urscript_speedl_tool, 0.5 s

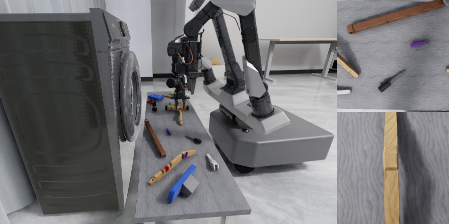R 70 423 1099, -1 99 -12, -100 -1 2, 31. L 100 218 794, 0 100 0, -9 0 100, 50. Camera 770, 0 37 93, 100 1 0

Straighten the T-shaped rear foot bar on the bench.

speedl(in_tool([-0.001, -0.002, 0.025, 0.00, 0.00, 0.00]), a=5) # right
rq_move(169) # right
speedl(in_tool([0.000, 0.000, 0.000, 0.00, 0.00, 0.00]), a=5) # left
rq_move(112) # left
